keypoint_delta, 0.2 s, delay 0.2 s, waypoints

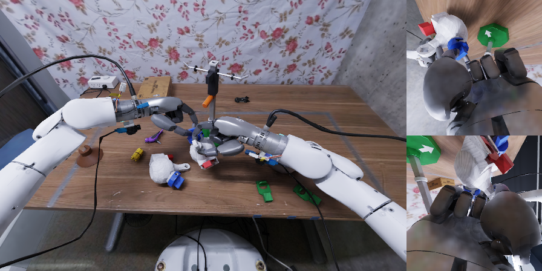R -20 378 317, -81 58 -11, 37 36 -85, 20, tips -38 -146 234, -38 -176 234, -13 -138 139, 5 -143 129, 24 -148 124. L -38 379 378, 63 71 -32, 38 8 92, 10, tips -51 158 221, -51 176 222, -25 148 130, -6 152 122, 12 163 111. Camera 538, -1 73 69, 100 1 0

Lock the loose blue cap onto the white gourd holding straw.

R504501509505503475491488510t500500500i500500500 L499502506513497521487499475t499498501i499502501
